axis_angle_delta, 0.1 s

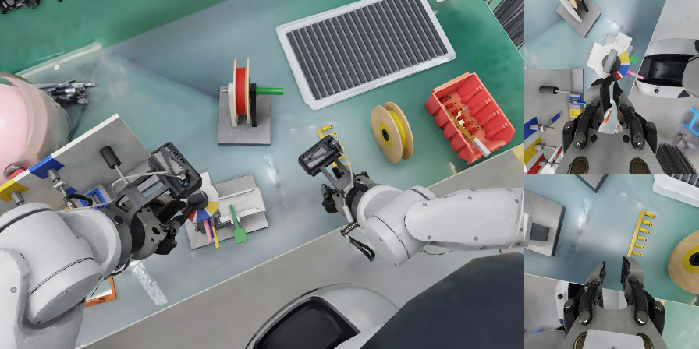R 296 -227 63, 53 -5 -84, -2 -100 5, 28. L 388 38 229, 3 -48 -88, -100 -6 0, 0. Camera 224 2 891, 20 -16 -97, -62 -78 0

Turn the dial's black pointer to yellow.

right position: -1.6 -0.9 -0.8; rotation: 0.18 0.16 -0.97 6.3; gripper: 2.8
left position: -1.6 -0.4 -0.2; rotation: -0.45 0.77 0.46 0.3
